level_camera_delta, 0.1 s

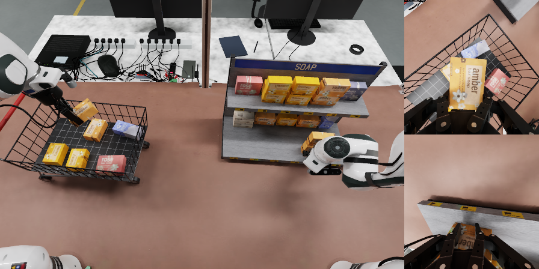R 524 940 491, 26 89 38, -96 25 8, 35. L -472 703 521, 26 97 -2, 64 -18 -75, 63. Camera 1011, 0 84 54, 100 0 0

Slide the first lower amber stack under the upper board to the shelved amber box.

R500501538503498501501 L540500485497488497460
